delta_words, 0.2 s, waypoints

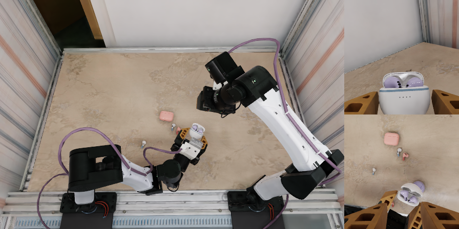R 106 669 407, -30 91 29, 95 31 -1, 30. L 73 785 362, 47 -2 88, 87 19 -46, 49. Camera 962, -1 87 49, 100 1 0

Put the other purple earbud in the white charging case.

R left 4 down 4 near 16 tipnear 2 ccw 17 tipleft 9 open 12 L left 12 up 16 away 2 tipaway 3 cw 7 tipleft 6 close 43
